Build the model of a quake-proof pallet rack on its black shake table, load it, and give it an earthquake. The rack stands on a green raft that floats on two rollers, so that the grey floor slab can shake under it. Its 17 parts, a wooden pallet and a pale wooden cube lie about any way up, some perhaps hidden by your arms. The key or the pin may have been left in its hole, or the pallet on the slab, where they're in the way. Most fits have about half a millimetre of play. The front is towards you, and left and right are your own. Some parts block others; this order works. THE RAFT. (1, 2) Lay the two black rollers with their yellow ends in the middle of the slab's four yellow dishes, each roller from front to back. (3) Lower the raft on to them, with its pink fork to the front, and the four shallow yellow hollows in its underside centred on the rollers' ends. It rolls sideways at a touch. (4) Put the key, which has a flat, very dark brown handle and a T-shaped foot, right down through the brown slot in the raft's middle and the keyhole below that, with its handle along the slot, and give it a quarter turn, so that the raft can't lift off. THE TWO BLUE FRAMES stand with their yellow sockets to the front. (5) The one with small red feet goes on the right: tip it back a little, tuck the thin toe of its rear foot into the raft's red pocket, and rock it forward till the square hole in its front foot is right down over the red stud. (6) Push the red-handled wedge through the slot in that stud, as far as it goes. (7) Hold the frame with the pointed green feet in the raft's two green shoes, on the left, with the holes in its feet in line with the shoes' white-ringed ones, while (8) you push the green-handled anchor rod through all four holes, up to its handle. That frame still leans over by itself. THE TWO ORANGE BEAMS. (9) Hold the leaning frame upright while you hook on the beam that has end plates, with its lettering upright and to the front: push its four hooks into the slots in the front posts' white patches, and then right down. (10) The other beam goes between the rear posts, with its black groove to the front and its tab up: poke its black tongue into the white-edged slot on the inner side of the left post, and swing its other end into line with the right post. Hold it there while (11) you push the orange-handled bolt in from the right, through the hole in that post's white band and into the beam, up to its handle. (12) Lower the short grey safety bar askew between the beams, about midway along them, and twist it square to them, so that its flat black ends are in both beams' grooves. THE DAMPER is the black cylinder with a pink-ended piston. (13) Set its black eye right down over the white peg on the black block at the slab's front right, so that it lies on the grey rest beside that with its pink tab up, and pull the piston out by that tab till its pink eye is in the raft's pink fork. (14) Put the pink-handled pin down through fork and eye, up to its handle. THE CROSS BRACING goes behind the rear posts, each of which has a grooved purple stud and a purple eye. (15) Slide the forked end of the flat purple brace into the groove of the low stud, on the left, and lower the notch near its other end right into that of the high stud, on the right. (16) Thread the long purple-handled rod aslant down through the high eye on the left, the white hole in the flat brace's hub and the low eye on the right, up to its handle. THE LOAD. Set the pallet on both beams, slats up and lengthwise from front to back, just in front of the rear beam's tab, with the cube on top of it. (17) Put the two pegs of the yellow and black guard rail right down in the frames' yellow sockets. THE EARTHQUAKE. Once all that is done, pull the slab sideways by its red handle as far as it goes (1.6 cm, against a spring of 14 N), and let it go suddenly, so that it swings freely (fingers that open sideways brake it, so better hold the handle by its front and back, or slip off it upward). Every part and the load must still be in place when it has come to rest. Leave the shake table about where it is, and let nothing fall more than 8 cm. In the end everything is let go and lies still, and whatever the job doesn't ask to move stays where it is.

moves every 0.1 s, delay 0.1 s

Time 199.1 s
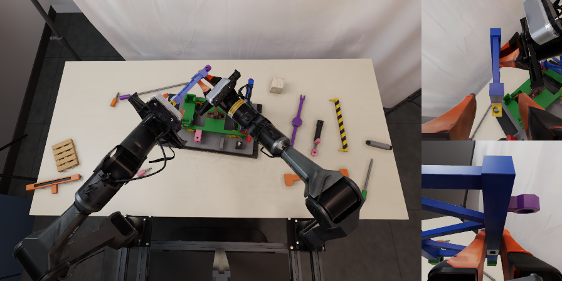C570 R485660356429503570569483571016 L471649328529548583568550447045

L506513517499499500500
L506507514500500499500
L503503507
L502501503
